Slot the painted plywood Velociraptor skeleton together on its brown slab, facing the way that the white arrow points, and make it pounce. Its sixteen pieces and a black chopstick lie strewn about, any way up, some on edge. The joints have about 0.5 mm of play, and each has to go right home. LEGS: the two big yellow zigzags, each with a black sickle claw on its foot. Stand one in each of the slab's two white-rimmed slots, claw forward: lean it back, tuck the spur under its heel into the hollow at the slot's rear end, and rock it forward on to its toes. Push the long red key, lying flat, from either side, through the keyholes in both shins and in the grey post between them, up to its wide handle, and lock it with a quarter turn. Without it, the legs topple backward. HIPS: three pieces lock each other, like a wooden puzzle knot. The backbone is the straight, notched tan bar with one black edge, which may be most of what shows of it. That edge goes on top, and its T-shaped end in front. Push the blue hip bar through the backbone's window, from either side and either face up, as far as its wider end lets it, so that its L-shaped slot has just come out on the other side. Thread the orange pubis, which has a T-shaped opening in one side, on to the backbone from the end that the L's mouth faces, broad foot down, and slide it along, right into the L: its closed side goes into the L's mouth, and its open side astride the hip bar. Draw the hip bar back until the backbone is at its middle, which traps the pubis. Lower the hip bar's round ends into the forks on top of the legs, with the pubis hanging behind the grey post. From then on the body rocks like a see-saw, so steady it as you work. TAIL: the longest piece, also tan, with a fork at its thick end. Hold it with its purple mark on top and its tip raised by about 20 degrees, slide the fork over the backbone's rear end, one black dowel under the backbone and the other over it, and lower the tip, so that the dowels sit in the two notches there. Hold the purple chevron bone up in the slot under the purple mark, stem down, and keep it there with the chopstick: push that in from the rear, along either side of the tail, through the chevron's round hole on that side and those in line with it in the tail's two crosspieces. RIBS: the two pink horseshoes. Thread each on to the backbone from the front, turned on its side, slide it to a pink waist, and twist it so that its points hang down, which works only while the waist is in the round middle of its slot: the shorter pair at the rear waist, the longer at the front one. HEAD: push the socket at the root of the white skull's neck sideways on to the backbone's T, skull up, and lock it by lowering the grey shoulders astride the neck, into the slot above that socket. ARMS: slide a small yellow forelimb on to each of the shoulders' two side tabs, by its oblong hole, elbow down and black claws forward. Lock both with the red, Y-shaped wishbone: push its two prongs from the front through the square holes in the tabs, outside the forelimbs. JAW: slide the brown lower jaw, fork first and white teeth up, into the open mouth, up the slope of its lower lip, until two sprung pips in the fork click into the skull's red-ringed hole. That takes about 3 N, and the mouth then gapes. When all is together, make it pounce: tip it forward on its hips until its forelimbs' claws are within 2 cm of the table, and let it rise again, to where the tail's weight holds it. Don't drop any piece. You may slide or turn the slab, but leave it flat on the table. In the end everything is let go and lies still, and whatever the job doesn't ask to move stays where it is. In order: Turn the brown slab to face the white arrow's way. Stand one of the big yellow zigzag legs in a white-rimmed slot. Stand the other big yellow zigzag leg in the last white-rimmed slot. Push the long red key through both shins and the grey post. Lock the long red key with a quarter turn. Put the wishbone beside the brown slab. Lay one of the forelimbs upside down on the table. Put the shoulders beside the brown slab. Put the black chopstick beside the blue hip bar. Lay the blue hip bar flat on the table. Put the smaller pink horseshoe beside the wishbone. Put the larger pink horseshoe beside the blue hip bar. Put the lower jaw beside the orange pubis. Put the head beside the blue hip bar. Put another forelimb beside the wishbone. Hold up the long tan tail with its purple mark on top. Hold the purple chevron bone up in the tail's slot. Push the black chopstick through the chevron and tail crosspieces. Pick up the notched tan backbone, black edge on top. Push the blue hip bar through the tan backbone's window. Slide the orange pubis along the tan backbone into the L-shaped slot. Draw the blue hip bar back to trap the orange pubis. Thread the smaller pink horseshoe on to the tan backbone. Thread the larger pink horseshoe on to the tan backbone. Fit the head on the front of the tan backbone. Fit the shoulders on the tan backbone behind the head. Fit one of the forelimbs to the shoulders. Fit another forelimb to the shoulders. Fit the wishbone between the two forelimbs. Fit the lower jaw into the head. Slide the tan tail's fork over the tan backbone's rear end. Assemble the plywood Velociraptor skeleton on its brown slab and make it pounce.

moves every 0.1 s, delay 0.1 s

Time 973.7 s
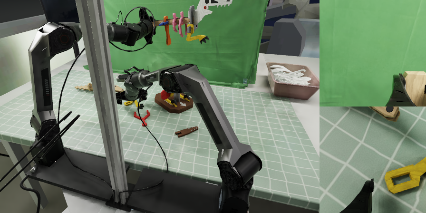C533 R465630465481575563595499530089 L492546498533500594482402506023

R499507510
R498505507
R498504506
R499505505
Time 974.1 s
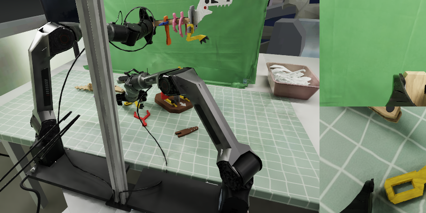C533 R465633467481575563595499530089 L492546498533500594482402506023

R499506505
R499506505
R499503505
R500502503
